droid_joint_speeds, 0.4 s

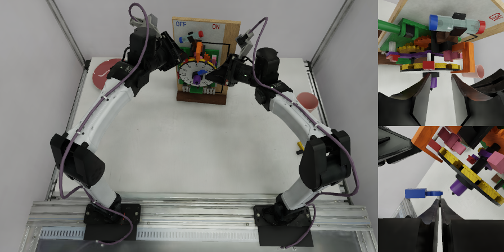R joints 18 94 76 6 -42 33, 401 -41 307, 48 87 -16, 59 -45 -67, 5. L joints -26 96 100 -26 2 -42, 440 60 351, 82 -44 -37, -13 -76 63, 31. Camera -169 18 962, 49 2 -87, 1 -100 -1

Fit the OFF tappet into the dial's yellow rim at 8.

[0.00, 0.00, 0.00, 0.00, 0.00, 0.00, 1.00, 0.00, 0.00, 0.01, -0.01, -0.02, -0.01, 0.65]
